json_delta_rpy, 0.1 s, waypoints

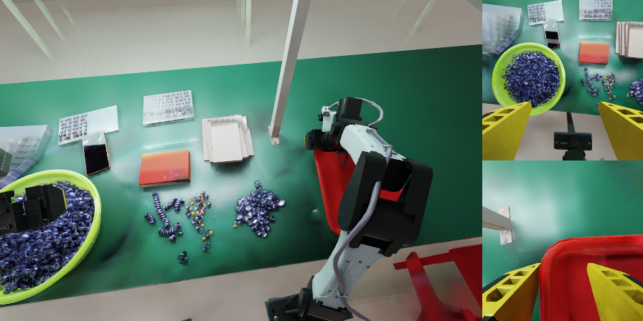R 451 -429 72, 49 -9 -87, -24 -97 -4, 61. L 279 278 323, 50 2 -87, 2 -100 -1, 94. Camera 68 -68 705, 50 -11 -86, -21 -98 0

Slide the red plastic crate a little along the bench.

{"right": {"position": {"x": -4.0, "y": -43.7, "z": -3.7}, "rotation": {"roll": -1.7, "pitch": 1.4, "yaw": -10.4}, "grip": 0.63}, "left": {"position": {"x": 0.0, "y": 0.0, "z": 0.1}}}
